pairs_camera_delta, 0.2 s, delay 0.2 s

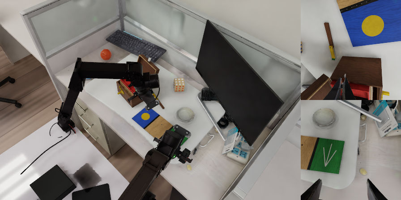R 119 197 996, 42 -2 91, 80 48 -36, 62. L -22 -23 1195, 15 32 94, -84 55 -5, 6. Camera 1063, 0 -61 -79

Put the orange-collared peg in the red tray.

R: position x=+0 y=+0 z=+0 rotation rx=+0.0 ry=-0.1 rz=+0.0 grip=+1 | L: position x=-43 y=-48 z=+13 rotation rx=+18.4 ry=-8.2 rz=+25.0 grip=-6
